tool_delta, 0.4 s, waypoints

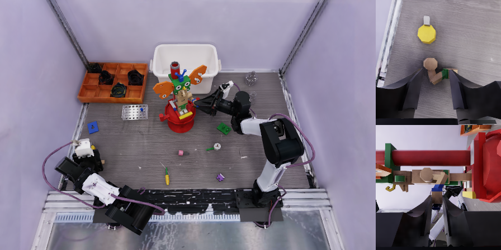R 44 755 538, -91 -1 41, -1 100 1, 18. L -429 925 335, -22 59 78, 97 6 23, 48. Camera 968, 0 87 49, 100 0 0

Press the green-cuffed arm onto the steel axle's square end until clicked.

R500500500500500500482 L498491513505499502499
